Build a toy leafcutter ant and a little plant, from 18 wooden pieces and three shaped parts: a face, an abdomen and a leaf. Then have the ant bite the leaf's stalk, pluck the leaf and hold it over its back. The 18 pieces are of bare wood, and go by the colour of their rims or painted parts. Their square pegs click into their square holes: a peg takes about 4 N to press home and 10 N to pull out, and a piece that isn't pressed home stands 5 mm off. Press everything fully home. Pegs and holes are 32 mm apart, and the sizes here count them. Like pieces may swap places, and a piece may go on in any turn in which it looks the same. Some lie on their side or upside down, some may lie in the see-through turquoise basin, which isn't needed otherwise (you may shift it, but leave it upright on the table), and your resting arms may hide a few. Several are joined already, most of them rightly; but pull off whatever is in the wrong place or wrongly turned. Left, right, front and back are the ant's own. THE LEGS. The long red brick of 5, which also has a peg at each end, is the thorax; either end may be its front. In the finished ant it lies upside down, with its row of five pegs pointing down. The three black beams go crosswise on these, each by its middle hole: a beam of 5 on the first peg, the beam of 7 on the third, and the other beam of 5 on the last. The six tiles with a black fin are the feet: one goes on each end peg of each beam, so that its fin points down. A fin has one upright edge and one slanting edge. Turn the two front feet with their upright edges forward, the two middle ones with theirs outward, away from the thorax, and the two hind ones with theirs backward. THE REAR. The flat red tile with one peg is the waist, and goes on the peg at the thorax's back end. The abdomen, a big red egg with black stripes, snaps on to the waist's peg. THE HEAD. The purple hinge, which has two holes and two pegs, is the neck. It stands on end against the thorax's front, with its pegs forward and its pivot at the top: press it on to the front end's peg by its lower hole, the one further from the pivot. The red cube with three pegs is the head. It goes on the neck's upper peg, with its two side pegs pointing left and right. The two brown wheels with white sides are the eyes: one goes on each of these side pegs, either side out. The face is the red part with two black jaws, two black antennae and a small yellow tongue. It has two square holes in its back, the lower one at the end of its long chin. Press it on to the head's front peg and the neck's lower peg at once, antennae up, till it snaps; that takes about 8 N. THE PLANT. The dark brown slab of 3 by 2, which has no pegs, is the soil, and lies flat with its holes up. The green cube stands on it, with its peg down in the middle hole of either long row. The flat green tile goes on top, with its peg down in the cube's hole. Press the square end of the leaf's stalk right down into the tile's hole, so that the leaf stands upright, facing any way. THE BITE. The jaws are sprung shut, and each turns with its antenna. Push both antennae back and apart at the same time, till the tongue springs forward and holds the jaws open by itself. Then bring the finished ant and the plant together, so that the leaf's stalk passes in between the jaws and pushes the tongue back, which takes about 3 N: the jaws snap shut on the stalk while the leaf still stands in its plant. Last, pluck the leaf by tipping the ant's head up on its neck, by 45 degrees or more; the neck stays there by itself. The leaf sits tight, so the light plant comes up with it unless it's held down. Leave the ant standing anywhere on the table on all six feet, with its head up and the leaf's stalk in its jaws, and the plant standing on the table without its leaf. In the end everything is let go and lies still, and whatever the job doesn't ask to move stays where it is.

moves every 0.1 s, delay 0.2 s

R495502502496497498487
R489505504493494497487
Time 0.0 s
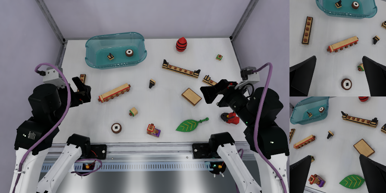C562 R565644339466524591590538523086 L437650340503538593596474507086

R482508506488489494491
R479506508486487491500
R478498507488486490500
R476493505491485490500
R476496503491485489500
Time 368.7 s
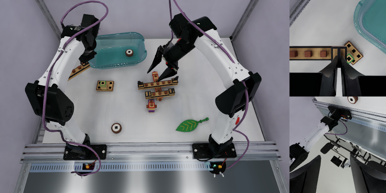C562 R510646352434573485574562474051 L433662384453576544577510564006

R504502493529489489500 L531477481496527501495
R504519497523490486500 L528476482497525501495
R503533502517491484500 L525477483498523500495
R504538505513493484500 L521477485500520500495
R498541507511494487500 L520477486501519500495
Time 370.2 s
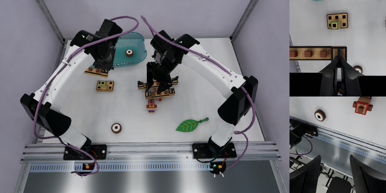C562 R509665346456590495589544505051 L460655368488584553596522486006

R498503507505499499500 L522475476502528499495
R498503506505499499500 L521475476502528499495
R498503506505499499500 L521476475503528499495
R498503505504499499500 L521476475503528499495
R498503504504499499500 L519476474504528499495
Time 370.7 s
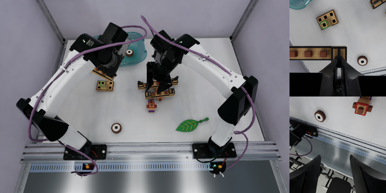C562 R509665347456590496589544505051 L468652361503586551586524455006

R498502503503499499500 L518476474504528499495
R498502503503499499500 L518476475504529499495
R499502503503499499500 L517477474504529498495
R499502503503499499500 L517477474504529498495
R499502503503499499500 L516477473504528497495
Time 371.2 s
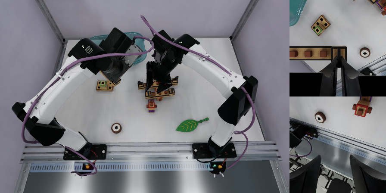C562 R508665347456590496589544505051 L476649351518587547563526427006

R499502503503499499500 L516477472505528497495
R499502503503499499500 L515476472505528497495
R498502503 L515476472505529496495
R499501502 L514476472505529496495
R499501501 L513481472505529496495
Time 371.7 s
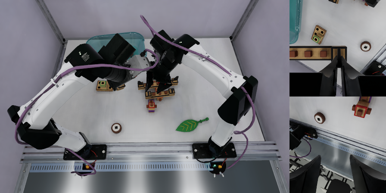C562 R508666347456590497590544506051 L481646343529587541538529412006

L513484471505529497495
L513501475503525498495
L513519479500522501495
L511527485499516502495
L514530493498511501495
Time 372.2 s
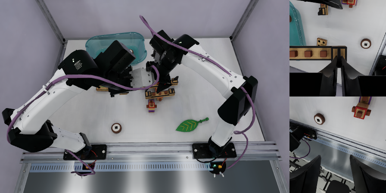C562 R508666348457590498590543507051 L484646335538587532509531405006

L517527498499507499495
L518528500499505499495
L518530500498504499495
L529528500499503499495
L537527501499502498495
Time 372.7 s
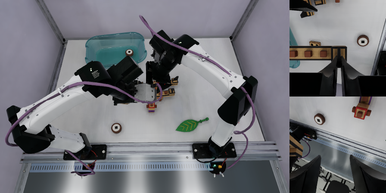C562 R508666348456590498590544507051 L486662333531592524498526403006

L543523501499502498495
L540515502500500496495
L535507501500498495495
L531500500501497494495
L528495500501497494495
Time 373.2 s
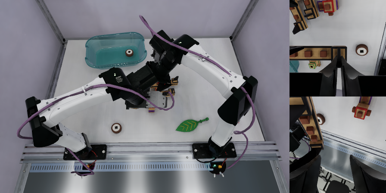C562 R508666348456590498590544507051 L496672333529594520492523403006

L526491502502497493495
L524488503503497493495
L522487503503497493495
L521488502502497493495
L521488502502497493495
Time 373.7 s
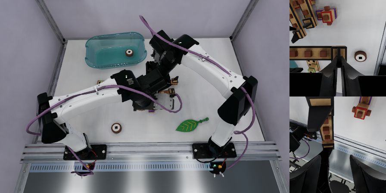C562 R508666348457590498590543507051 L502674333528594519493522403006

L520489501502497493495
L517488501502497493495
L515488501502498494495
L512487502502498494495
L512487502502498494495
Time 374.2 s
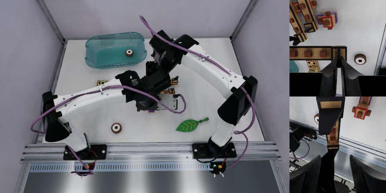C562 R508666348457590498590543507051 L505674333528594520493522403006

L511488502502498494495
L511488501502498494495
L511488501502498494495
L511488501502498494495
L511488501501498494495
L511488501501498494495
L510489502501498494495
L508491501501498495495
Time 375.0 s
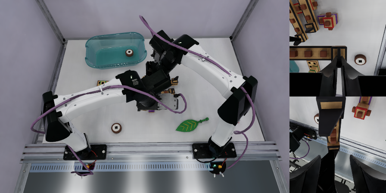C562 R508666348457590498590543507051 L505673333530593520494523403006

L507492501501498496495
L507492501501499496495
L507492501501499496495
L507492501501499496495
L507492501501499496495
L507492501501499496495
L507492501501499496495
L507493500501499496495
L505495500501499497495
L503497500
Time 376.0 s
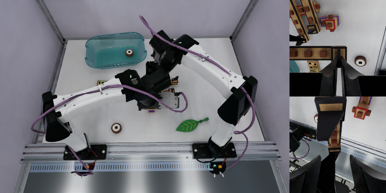C562 R508666348457590498590543507051 L507672333532592521495524403006

L501498500
hold
hold
R496508501
R492514501
R490518501
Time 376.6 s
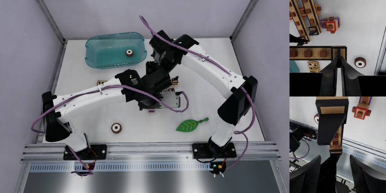C562 R508666348457590498590543507051 L507672333533592522496524403006

R490515502
R491511503
R492507504502502502500
R492506504501502502500
R492506503501502502500
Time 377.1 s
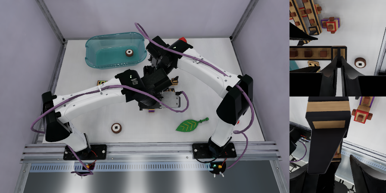C562 R506673347458591497590542509051 L508672333533592522496525403006

R492505503501503502500
R493505502500503502500
R493504502500503502500
R495501503500503502500
R496500503500503501500
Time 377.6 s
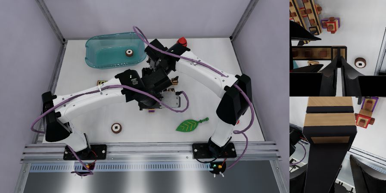C562 R504676347457590498590543510051 L508672333533592522496525403006

R497499502
R497498501
R497498501
R497498501
R498498501
R498498502499503501500
R498498501
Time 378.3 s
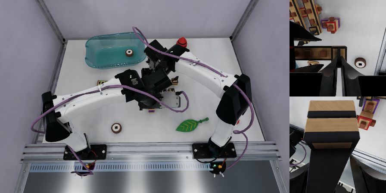C562 R504676347456590498589544510051 L508672333533592522496525403006

R498498501
R498498501
R499498501
R499498501
R499498501
R499498501
R499498501
R499498501
R499498501
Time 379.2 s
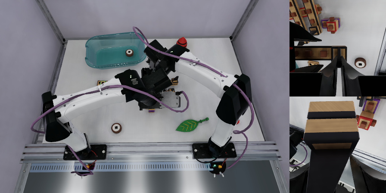C562 R503676347456590498590544509051 L508672333533592522496525403006

R499498501
hold
hold
hold
hold
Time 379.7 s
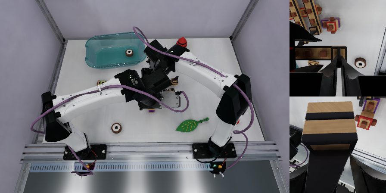C562 R503676348456590498590544507051 L508671333533592522497525403006

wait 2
R499499500501500500466
R499499500501500500466
R499499501501500500475
R499498500500500501487
R499498500500500501487
R499498501500500501487
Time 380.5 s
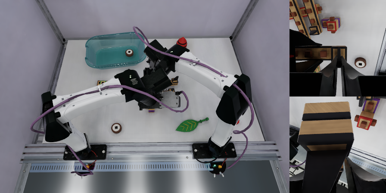C562 R503676348456590498590544507031 L507671333533592522497525403006

R499499500 L500500500499500500521
L500500500499500500521
R499498500 L500500500500500500519
L499502500
L498503500
R499499499 L498503500
R499498499 L498503499
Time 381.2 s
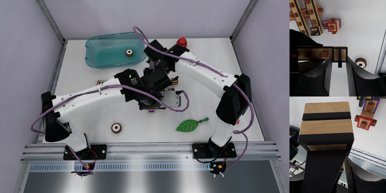C562 R503676348456590499590544507031 L508671333534591523497525403025

R499499499 L494489496
L491475492500500499500
L488466490
L479465493499496500500
L471467497498493501500
L471480500497492504500
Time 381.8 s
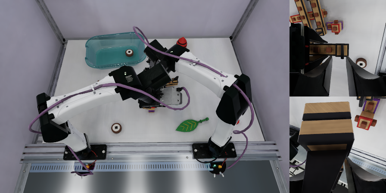C562 R503676348456590499590544507031 L508658332541588525499528404025

R498487506499504499490 L465485509497487502500
R497476512498510498490 L461487518497482501500
R497466519496517496490 L457489524498478499500
R501463522495522495490 L458489526498477497500
R507473524494526493490 L459490524499477496500
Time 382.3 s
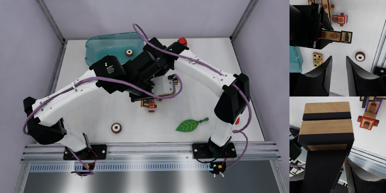C562 R499669352454589502589546501031 L497648337541585532516528405025

R511485526493528492490 L460491523498477496500
R513499526493529491490 L462494521498478497500
R512507527493530491490 L462496519497478498500
R511511528493530492490 L463499518496478498500
R510510531494530493490 L463501517496477498500
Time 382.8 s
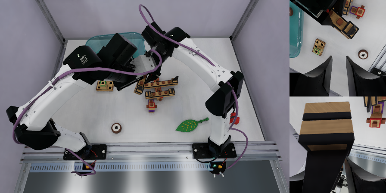C562 R499664361459591508587542474031 L485642345538581544541527413025

R510509533496531494490 L473504511496483500500
R512509534497531494490 L484506504496490501500
R513509534497531494490 L493508500496495502500
R512508536498531495490 L495508500496497503500
R513508537498531495490 L495508500496497503500
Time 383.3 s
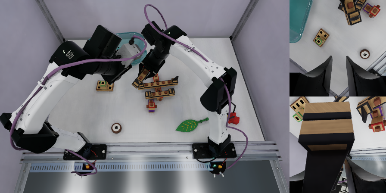C562 R500669371467594514575534444031 L477640349533580550557525422025

R515510535498531495490 L495508500497498503500
R517515534498531494490 L495508501497498503500
R520522532497531493490 L496509501497498503500
R520528534498531494490 L496509501497498503500
R519532537500531494490 L495509501497498503500
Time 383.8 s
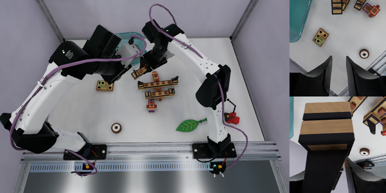C562 R502674382476595519553529420031 L476640349533580550557524422025

R515525530501523495490 L496509501497498503500
R515532526502520495490 L496509501497498503500
R515538522502518495490 L496509501497498503500
R517543521502518495490 L495509501497498503500
R515530519503515496490 L496509501497498503500
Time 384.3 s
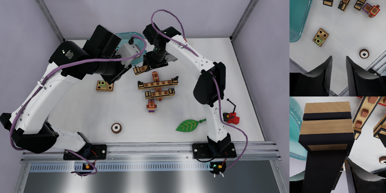C562 R505685391484596522532526409031 L476640349533580550557524422025

R514522519504511497490 L496508501497498503500
R513520516504508497490 L496509500497498503500
R514523512503506497490 L496509500497498503500
R515523509502505496490 L496509500497498503500
R514518508502504496490 L496509500497498503500
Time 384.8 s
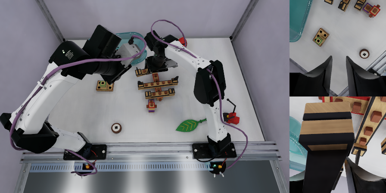C562 R507696394487596524521526406031 L476640349533580550558525422025

R512513508503504496490 L496509500497498503500
R512512507502504496490 L497508500497499503500
R513513506502504496490 L498508500497499502500
R513513505501503496490 L499507501497500502500
R514514505501503495490 L500507501
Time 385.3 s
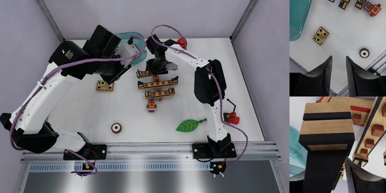C562 R508700395487596525519527406031 L475641349532581550559524423025

R513510505501503495490 L500507501
R512508504501503495490 L501506500
R512508503501503495490 L502506500
R513508502500502495490 L502506500
R513508502500502495490 L502506501
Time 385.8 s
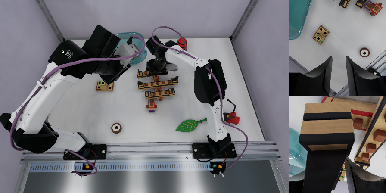C562 R508701396487596526518528406031 L475641349531581549559524423025

R512507502500502495490 L502506501
R512507502500502495490 L502506501
R512507501500502495490 L502506501
R512507501500502495490 L502506501
R512507501500502495490 L502506501
R512507501500502495490 L502505500
R512507501500502495490 L501504500
R511506501500502495490 L501503499
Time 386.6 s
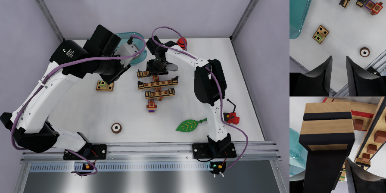C562 R508702396487596526518528406031 L475642350530582549559524423025

R509504501500501496490 L501502499
R505502500 L501502499
R503502499 L501502499
R502502498 L501502499
R502502498 L501502499
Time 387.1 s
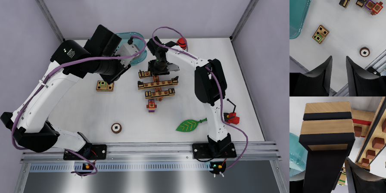C562 R510703397490596527517528406031 L475642350530582549559524423025

R502502498 L501502499
R502502498 L501502499
R502502498 L501502499
R502502498 L501502499
R502502498 L501502499
R501502498
R501501498
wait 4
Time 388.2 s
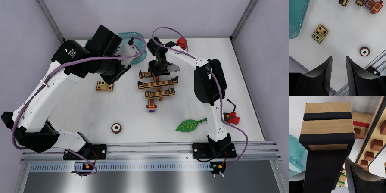C562 R511704397492596526518527405031 L475643350530583548559524423025

R502503500499501500490
R503506501
R505508501498502499490
R505509501
R505511500498502499490
R505510500498502499490
R504508500
R503507500
R503507500
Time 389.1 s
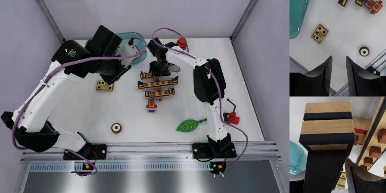C562 R513707397494597524517525405031 L475643350530583548559524423025

R502506500
R502504500
R501503501
R501503501
R500502501
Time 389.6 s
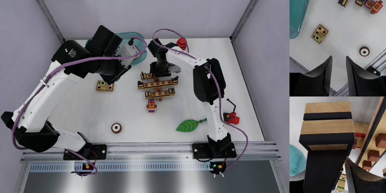C562 R514708397494597523517523404031 L475643350530583548559524423025

R500502501
R500502501
R500502501
R500502502
R500501502
R500501502
R499501502
R499501502
R499500503
R499500503
R499500503
R499500502
R499500503
R499500503
R499500503
R499500503
R499500503
R499500502
R498500502
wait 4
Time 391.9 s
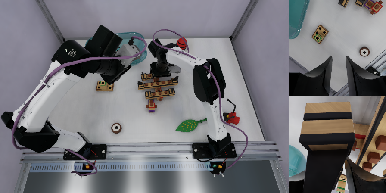C562 R514708397494597523516524404031 L475642350530583548559524423025

R500500501
R500500502
R501499503
R501499504
R501498505501501500490
R502498506
R502498506
R503498507
R503499507
R504500508
R504501508
R504502508
R504502508
R504502508
R504502507
R504502507
R503502507
R503502506
R503502506
R504502506
R503501505500501500490
R502500504
R503500505
R504500506500502501490
R505500506
R505501507
R504501505
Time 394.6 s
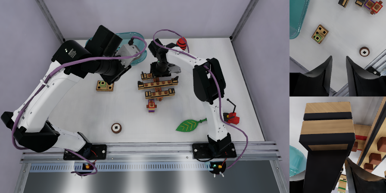C562 R514708398493597523514524404031 L475642350530583548559524423025

R502501504
R502501504
R502501504
R502501504
R502501504
R502501504
R502501504
R502501504
R502501504
R502501503498500500490
R501501501495498501490
R501502499491498504490
R501503495487497507490
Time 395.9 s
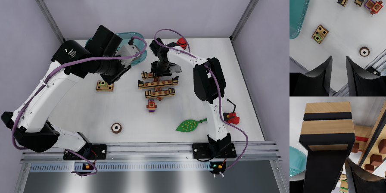C562 R515709400493597522513523404031 L475642350530583548559524423025

R501505491485496508490
R501507489484496509490
R501509488483496509490
R501511487482496509490
R502514485483496506490
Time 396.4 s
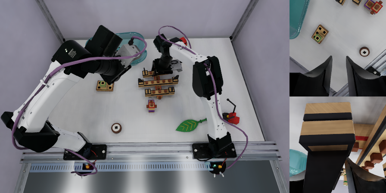C562 R516709401483598509510511401031 L475642350530583548559524423025

R502518483484496504490
R505522481487496500490
R506525479489496497490
R508529478490496494490
R509531477490497493490
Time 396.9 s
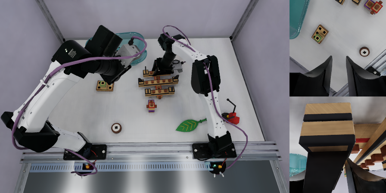C562 R516710402474597498510500400031 L475642350530583548559524423025

R510533476489497492490
R511536475489497491490
R512538474489497490490
R513541473488497489490
R515543472488497488490
R515543471488497488490
R515543471488497488490
R515543471488497488490
R515543471488497488490
R515543471488497488490
R515543471488497488490
R515543472488497488490
R515543471488497488490
R515543471488497488490
R515543471488497488490
R515543471488497488490
R511532479491498491490
R507522486494498494490
R504511493497499497490
R500501500499500500490
R500501500499500500521
R500501499499500500521
R500501498499500500518
R497499494
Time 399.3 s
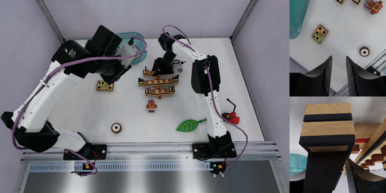C562 R517711403474597499509501400049 L475642350530583548559524423025

R494498491
R493497491
R492497491
R492497491
R493497491
R493497491
R492497491
R493497491
R493496491
R493497491
R493497491
R496498496499499500500
R500500500500500500500
R502487501
R503474501501500501500
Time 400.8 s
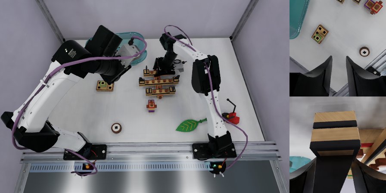C562 R518712405475597499508501400050 L475642350530583548559524423025

R503461500502500501500
R503450498503499502500
R514441495503499501500
R527434493503500500500
R538440488502501499500
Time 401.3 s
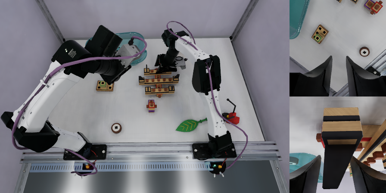C562 R521705408476597503505504400050 L475642350530583548559524423025

R544443484502500498500
R541446483504499498500
R538453478503498497500
R536462475502498497500
R535468474501498497500
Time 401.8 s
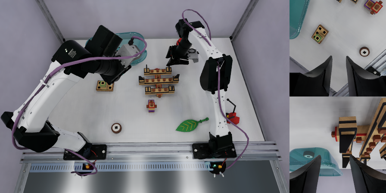C562 R539693411480598508497507400050 L475642350530583548559524423025

R536469473501498497500
R537467474502498496500
R535466473502498496500
R534466470502498496500
R534467467502498496500
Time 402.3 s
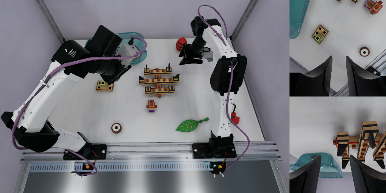C562 R556689408486599509492508401050 L475642350530583548559524423025

R534468465501498496500
R534468464501498496500
R533469464501498496500
R532472461500498496500
R530474458500498495500
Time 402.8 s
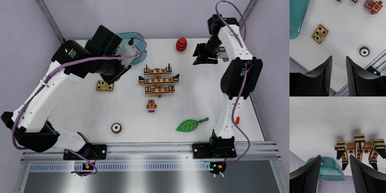C562 R573683403492599512487510401050 L475642350530583548559524423025

R529476457499498495500
R528477456499498495500
R527479455499498495500
R527483453499498495500
R525485451498498495500
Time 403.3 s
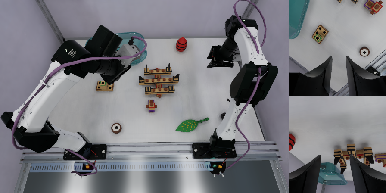C562 R589678394499599512482511402050 L475642350530583548559524423025

R523487452499498495500
R522489452499498495500
R520492452499498495500
R519494453499498494500
R517496454500498494500
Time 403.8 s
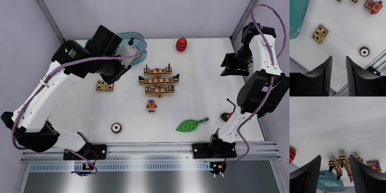C562 R602678379505600507476508403050 L475642350530583548559524423025

R516497454500498494500
R514499453499498494500
R513500453499498494500
R511502453498498494500
R508505452498498494500
